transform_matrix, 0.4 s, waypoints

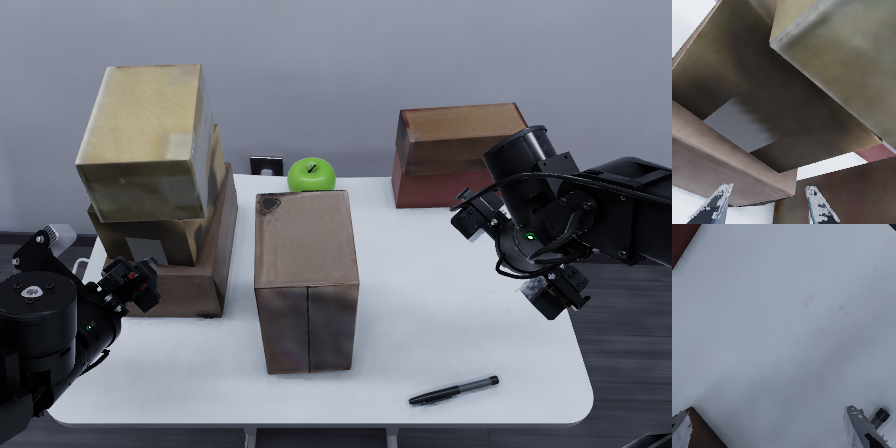R 273 -221 165, 45 -4 -89, -67 -68 -31, 79. L 253 207 166, 89 -20 -40, 13 -74 66, 36. Camera -120 -4 698, 65 -3 -76, -2 -100 2
right matrix: 0.593 -0.668 0.450 0.273 -0.735 -0.677 -0.036 -0.221 0.329 -0.309 -0.892 0.165; gripper: 0.079
left matrix: 0.433 0.133 0.892 0.253 0.645 -0.737 -0.203 0.207 0.630 0.663 -0.404 0.166; gripper: 0.036

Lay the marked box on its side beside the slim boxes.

right matrix: 0.503 -0.838 0.212 0.279 -0.861 -0.508 0.033 -0.196 0.080 -0.199 -0.977 0.155; gripper: 0.074
left matrix: 0.437 0.228 0.870 0.257 0.785 -0.569 -0.245 0.182 0.439 0.790 -0.428 0.161; gripper: 0.013
